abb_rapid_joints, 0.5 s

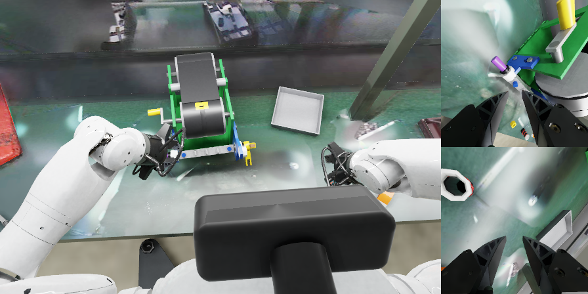R joints 5 -23 -54 -109 -13 22 21, 395 -306 73, 45 5 -89, 75 52 41, 32. L joints 77 -42 -62 -110 -144 4 64, 418 150 143, 36 -39 -85, 70 -49 52, 35. Camera 11 48 872, 50 -3 -87, -5 -100 0
T_ROB_R: MoveAbsJ [4.9,-23.4,-54.1,-108.7,-12.8,21.8,20.7], vmax, fine, tool0;
T_ROB_R: g_MoveTo 32.3;
T_ROB_L: MoveAbsJ [76.7,-42.2,-61.8,-110.3,-144.4,4.5,63.9], vmax, fine, tool0;
T_ROB_L: g_MoveTo 34.9;

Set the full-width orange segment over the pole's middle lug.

T_ROB_R: MoveAbsJ [15.7,-18.0,-70.7,-111.0,-32.8,22.1,32.1], vmax, fine, tool0;
T_ROB_R: g_MoveTo 33.0;
T_ROB_L: g_MoveTo 35.8;
